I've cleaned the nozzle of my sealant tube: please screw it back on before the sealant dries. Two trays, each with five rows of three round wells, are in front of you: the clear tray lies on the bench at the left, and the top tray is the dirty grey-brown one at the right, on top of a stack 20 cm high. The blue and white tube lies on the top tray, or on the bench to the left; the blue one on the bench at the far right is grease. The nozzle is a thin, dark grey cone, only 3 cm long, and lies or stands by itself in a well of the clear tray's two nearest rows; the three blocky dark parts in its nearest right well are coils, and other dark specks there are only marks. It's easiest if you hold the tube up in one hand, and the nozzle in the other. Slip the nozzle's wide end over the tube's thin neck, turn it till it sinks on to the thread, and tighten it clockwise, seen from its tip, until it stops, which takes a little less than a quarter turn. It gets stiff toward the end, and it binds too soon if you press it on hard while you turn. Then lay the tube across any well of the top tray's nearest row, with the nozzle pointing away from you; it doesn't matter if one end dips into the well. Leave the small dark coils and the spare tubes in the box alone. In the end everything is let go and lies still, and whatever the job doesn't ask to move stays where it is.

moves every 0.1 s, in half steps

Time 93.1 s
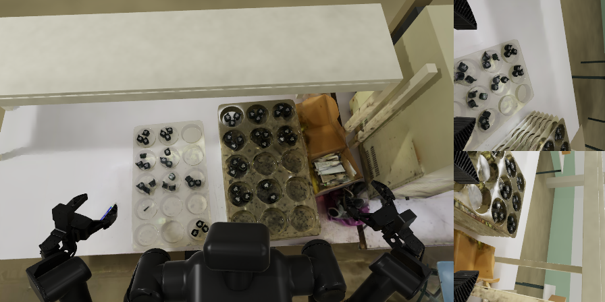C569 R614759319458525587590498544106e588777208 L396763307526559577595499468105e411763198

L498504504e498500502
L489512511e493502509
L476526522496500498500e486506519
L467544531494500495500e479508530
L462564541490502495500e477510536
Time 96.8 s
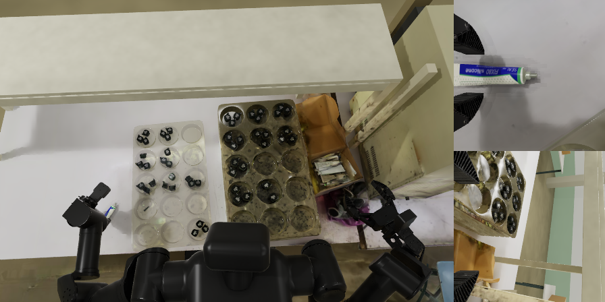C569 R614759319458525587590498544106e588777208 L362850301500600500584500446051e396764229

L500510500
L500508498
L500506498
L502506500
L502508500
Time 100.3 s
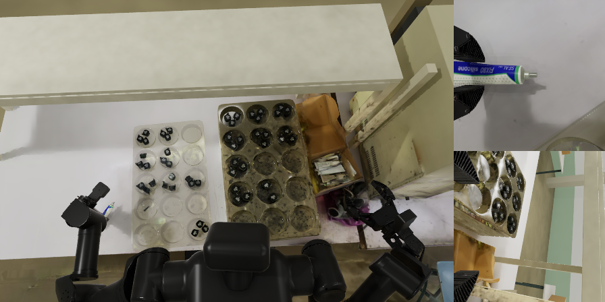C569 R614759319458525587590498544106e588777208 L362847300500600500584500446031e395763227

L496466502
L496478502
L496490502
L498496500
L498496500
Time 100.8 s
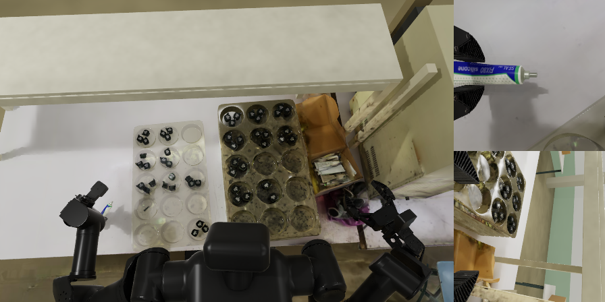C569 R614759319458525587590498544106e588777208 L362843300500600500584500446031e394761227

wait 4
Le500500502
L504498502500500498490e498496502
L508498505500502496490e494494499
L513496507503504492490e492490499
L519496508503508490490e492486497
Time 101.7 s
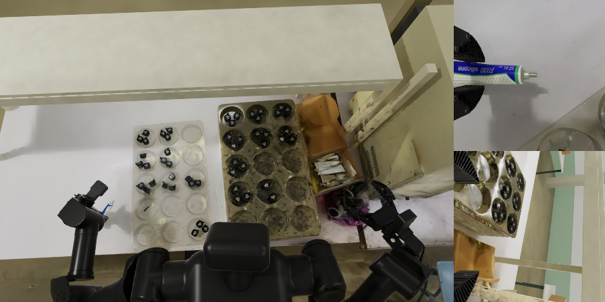C569 R614759319458525587590498544106e588777208 L364842301504600501583497445031e393760227

L523492512505508490490e490484497
L529490515505508490490e488480497
L537488515505510486490e486478497
L543484518505512484490e484474499
L547480518508512483490e484472499
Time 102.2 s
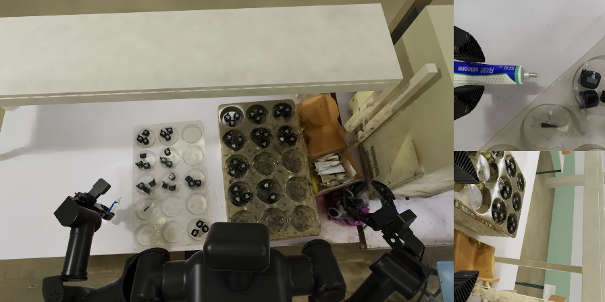C569 R614759319458525587590498544106e588777208 L373839305516599505578490438031e389754226

L554478521508514483490e482470498
L562476522508514481490e482468502
L572470523508514477490e482466504
L578466521508514475490e481464506
L584462522508514475490e481462508
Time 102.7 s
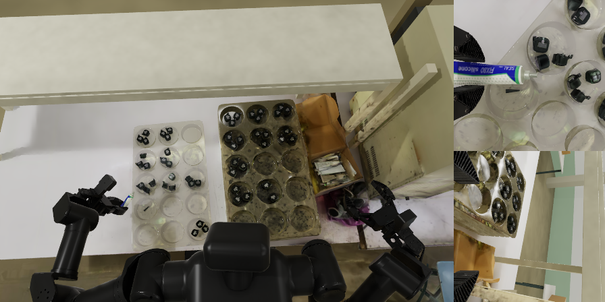C569 R614759319458525587590498544106e588777208 L392831311537592509567480428031e385746227

L591458520509512473490e483462511
L599452519507512470490e483462512
L605446518507512468490e484462517
L611440518507510466490e484460519
L613436514505508466490e486460521
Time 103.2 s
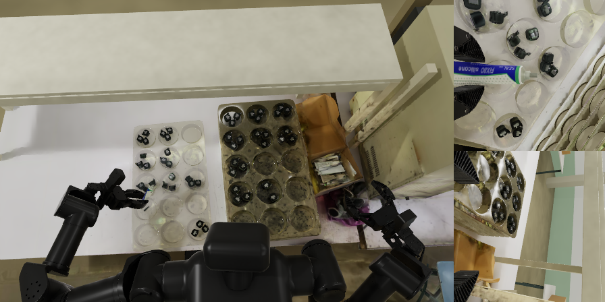C569 R614759319458525587590498544106e588777208 L419817316563577510552467421031e381736231

L614432510503508466490e488462525
L616428508501506464490e490464527
L616424508499502462490e491464529
L612420508497500462490e493466532
L608418508495500463490e495470534
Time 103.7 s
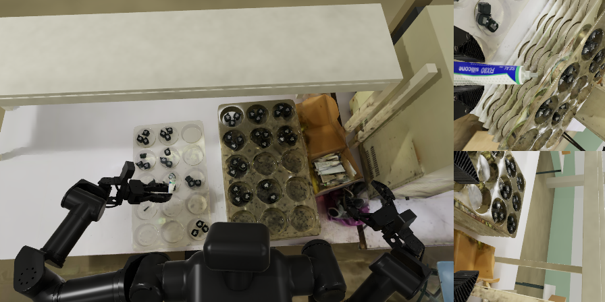C569 R614759319458525587590498544106e588777208 L448797319585551509537452421031e378727239

L604418507491498463490e497472536
L600418509489496463490e497474538
L593420510487494465490e499476538
L587424512485492467490e501480538
L579428515483490468490e503482538
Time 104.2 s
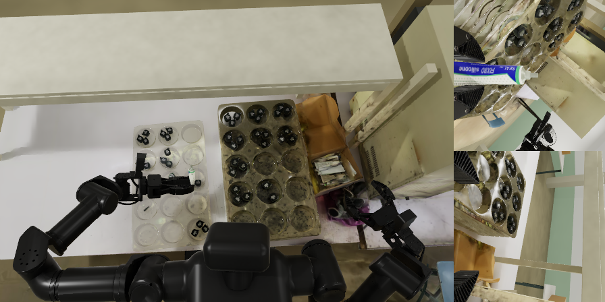C569 R614759319458525587590498544106e588777208 L473776322597522510523433429031e378721249

L573434517479488470490e505484539
L564440520476488472490e505488539
L558450519476488474490e507492539
L554456523476488476490e507494539
L550466523474488478490e509494537
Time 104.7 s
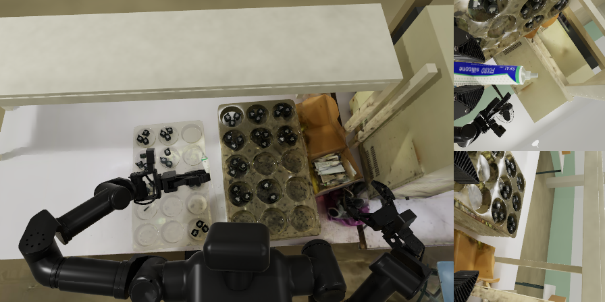C569 R614759319458525587590498544106e588777208 L488762328598502519512416448031e379718258

L544472522474488480490e509496535
L538482522473488484490e509498531
L534488521475490486490e509498529
L530492519477490488490e510500527
L527496516477490490490e508500523
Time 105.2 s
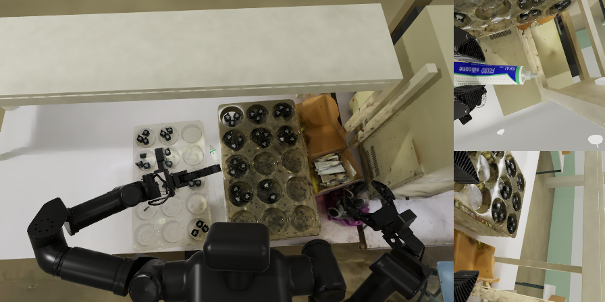C569 R614759319458525587590498544106e588777208 L496758333596494529504406467031e381717265

L523500514479492492490e508502521
L521504512482494494490e506502519
L517504510484494495490e507502517
L513504507486496495490e505502512
L507504507490496497490e503502508
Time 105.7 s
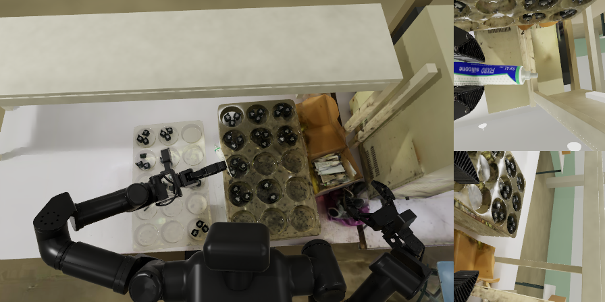C569 R614759319458525587590498544106e588777208 L502759336594494535499401483031e383718270

L504504504e502500504
Le500500502
hold
L498500504
L498500504
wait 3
R495498506502498502500e502502502
R482492518505496507500e503504508
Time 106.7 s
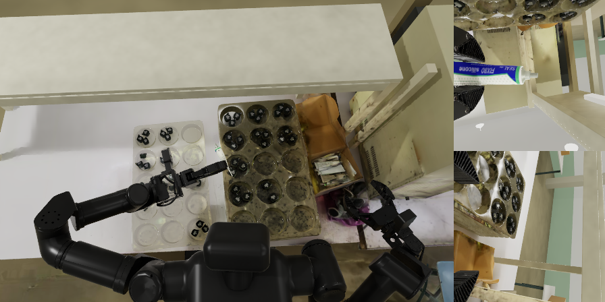C569 R613759320457524587590498544106e589777208 L502759336593494536499401485031e383718270

R462480539511492511500e508508519
R443470555516486518500e514512527
R424460567520480526500e519514538
R409452576519478534500e522516544
R395442577519476538500e521516552
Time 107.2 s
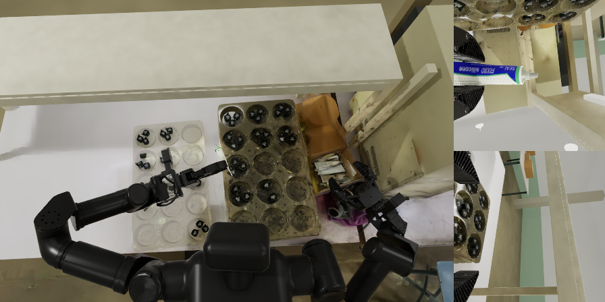C569 R596749335443500582582510557106e592780216 L502759336593494536499401485031e383718270

R383436574516474542500e521516556
R373432569512472547500e523514560
R368434562505468551500e522512564
R365442554497466550500e522510568
R361454546488466549500e522506568
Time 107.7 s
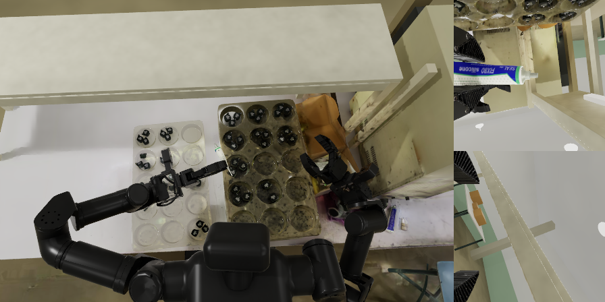C569 R564733351432468566555538574106e598783231 L502759336593494536499401485031e383718270

R360466538478464546500e520502566
R359484529468464541500e520500566
R359502521463464533500e520496562
R356522511455462526500e519494560
R361540501452464520500e519490556
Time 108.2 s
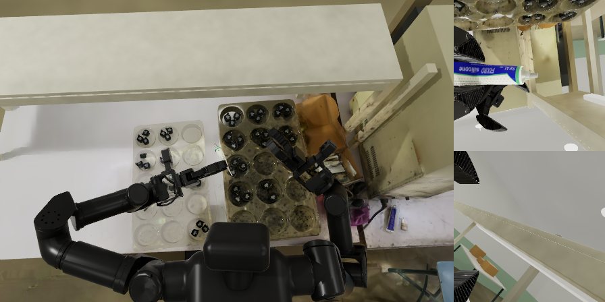C569 R530732357425465556515574566106e603782246 L502759336593494536499401485031e383718270

R370554490451466512500e518490550
R379568481449468503500e516488544
R392574472452470498500e514488539
R407574465456472496500e513488533
R425570465462478495500e510490527
